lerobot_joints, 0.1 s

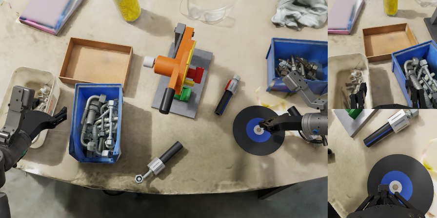R joints 30 57 -42 -76 45 44 51, 448 -269 63, 22 63 -74, 58 -70 -42, 0. L joints 8 25 -18 -117 -10 56 -33, 466 308 153, 77 -26 -58, -30 -95 3, 72. Camera 118 9 1100, 34 0 -94, 0 -100 0
{"right_j1.pos": 30.0, "right_j2.pos": 56.8, "right_j3.pos": -42.0, "right_j4.pos": -75.5, "right_j5.pos": 45.2, "right_j6.pos": 43.6, "right_j7.pos": 50.8, "right_grip.pos": 0, "left_j1.pos": 8.2, "left_j2.pos": 24.5, "left_j3.pos": -17.7, "left_j4.pos": -116.7, "left_j5.pos": -10.3, "left_j6.pos": 56.4, "left_j7.pos": -33.0, "left_grip.pos": 100}

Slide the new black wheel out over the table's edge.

{"right_j1.pos": 30.2, "right_j2.pos": 54.5, "right_j3.pos": -43.4, "right_j4.pos": -71.9, "right_j5.pos": 43.7, "right_j6.pos": 41.3, "right_j7.pos": 51.4, "right_grip.pos": 0, "left_j1.pos": 8.2, "left_j2.pos": 24.5, "left_j3.pos": -17.7, "left_j4.pos": -116.7, "left_j5.pos": -10.3, "left_j6.pos": 56.4, "left_j7.pos": -33.0, "left_grip.pos": 100}
